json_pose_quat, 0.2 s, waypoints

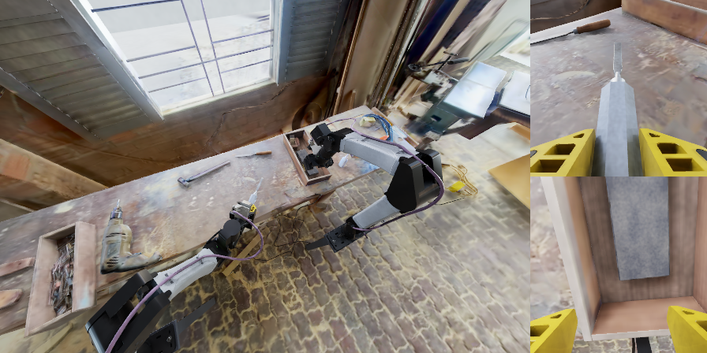R 326 -440 107, 18 -3 -98, -23 -97 -2, 62. L 293 -73 71, 65 -70 -30, -73 -68 0, 29. Camera 62 -41 724, 45 -22 -87, -44 -90 0
{"right": {"position": [0.326, -0.440, 0.107], "rotation": [0.002, 0.989, -0.114, 0.092], "gripper": 0.062}, "left": {"position": [0.293, -0.073, 0.071], "rotation": [0.234, 0.741, -0.322, 0.541], "gripper": 0.029}}

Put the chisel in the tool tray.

{"right": {"position": [0.332, -0.358, 0.125], "rotation": [0.010, 0.967, -0.248, 0.061]}, "left": {"position": [0.294, -0.072, 0.071], "rotation": [0.232, 0.739, -0.326, 0.542], "gripper": 0.000}}
